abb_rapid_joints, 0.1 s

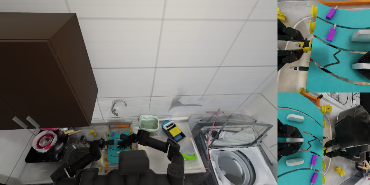R joints -54 -23 80 -91 -29 32 34, 377 148 83, -6 70 -71, 100 8 0, 8. L joints -13 56 -42 -119 -35 52 -57, 414 305 42, 34 3 -94, -94 -8 -34, 20. Camera -107 -14 1352, 70 -3 -72, -1 -100 3
T_ROB_R: MoveAbsJ [-54.2,-22.7,79.6,-91.2,-29.1,32.1,33.9], vmax, fine, tool0;
T_ROB_R: g_MoveTo 8.1;
T_ROB_L: MoveAbsJ [-13.1,56.2,-42.1,-119.0,-35.1,51.5,-57.0], vmax, fine, tool0;
T_ROB_L: g_MoveTo 19.9;

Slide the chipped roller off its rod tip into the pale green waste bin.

T_ROB_R: g_MoveTo 0.0;
T_ROB_L: MoveAbsJ [-12.2,57.3,-41.0,-118.8,-33.6,50.3,-55.9], vmax, fine, tool0;
T_ROB_L: g_MoveTo 0.0;
